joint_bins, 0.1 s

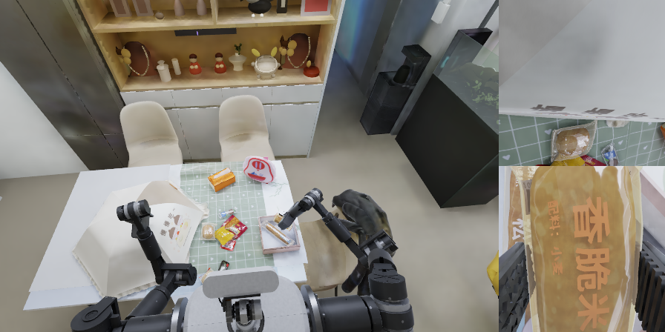R joints -56 65 55 -99 44 94 -8, 521 -223 99, 22 24 -95, 73 -68 -1, 43. L joints 39 107 -94 -104 23 135 -78, 489 435 251, 31 0 -95, 95 -1 31, 80. Camera -103 -16 1342, 64 -4 -77, -9 -100 -2

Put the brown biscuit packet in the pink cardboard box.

127 128 128 128 128 127 128 132 128 128 128 128 128 128 128 255
